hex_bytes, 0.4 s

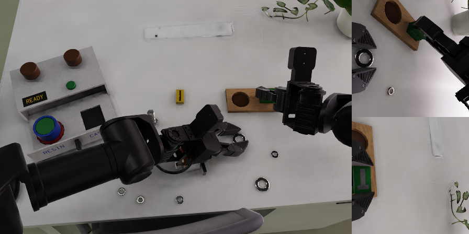R 271 721 465, -4 76 65, 100 5 1, 48. L 171 749 333, 75 57 34, 42 0 -91, 35. Camera 767, 0 88 47, 100 0 0

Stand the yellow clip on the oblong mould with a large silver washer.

7E87FD80678F8F37A0F70800800800800800800FF8
